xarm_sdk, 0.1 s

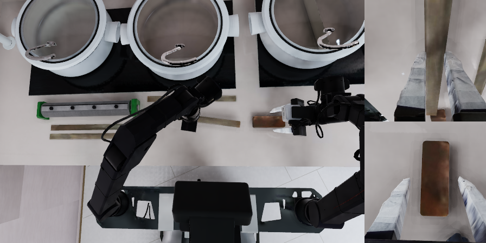R 277 -213 51, -1 71 -70, 100 1 0, 59. L 287 55 40, 2 -1 -100, 99 -14 2, 21. Camera 149 -2 851, 15 11 -98, 2 -99 -11
right.set_servo_cartesian([276.9, -212.6, 51.0, -179.7, -45.4, 90.3])
right.set_gripper_position(500)
left.set_servo_cartesian([287.3, 55.3, 39.8, 179.0, 0.3, 82.1])
left.set_gripper_position(179)

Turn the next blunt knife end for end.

right.set_servo_cartesian([276.8, -212.5, 51.1, -179.8, -45.4, 90.3])
right.set_gripper_position(505)
left.set_servo_cartesian([295.7, 56.5, 18.3, 179.5, -0.1, 89.5])
left.set_gripper_position(0)
